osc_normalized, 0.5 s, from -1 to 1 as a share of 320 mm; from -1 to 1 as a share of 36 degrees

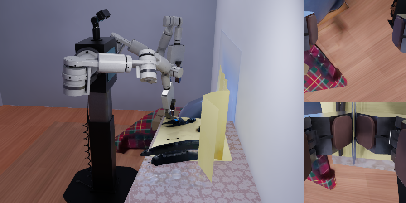R 445 225 18, 9 41 -91, -22 -88 -42, 15. L 443 432 218, -8 -4 -100, -64 -77 8, 102. Camera 523 -1774 866, -10 93 -34, 99 11 0

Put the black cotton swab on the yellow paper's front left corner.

[0.000, 0.000, 0.000, 0.000, 0.000, 0.000, 0.21, 0.000, 0.000, 0.000, 0.000, 0.000, 0.000, -1.00]
